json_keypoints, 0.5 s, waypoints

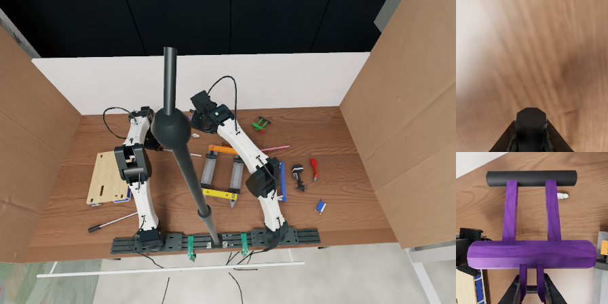R 428 60 288, 51 37 -78, -10 -87 -48, 16. L 453 297 74, 1 1 -100, 97 -23 1, 18. Camera -149 -35 1010, 51 -3 -86, -5 -100 0
{"right": {"points": [367.2, 15.6, 381.7, 430.0, 75.3, 296.8, 426.4, 44.1, 279.7]}, "left": {"points": [452.1, 296.1, 194.5, 471.4, 292.4, 74.6, 434.6, 301.2, 74.4]}}

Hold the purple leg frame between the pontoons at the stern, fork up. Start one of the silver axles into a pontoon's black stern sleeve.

{"right": {"points": [335.2, 0.6, 353.3, 375.7, 40.2, 247.0, 372.3, 21.6, 240.7]}, "left": {"points": [457.8, 291.7, 187.9, 468.3, 289.8, 67.9, 448.8, 294.3, 67.8]}}
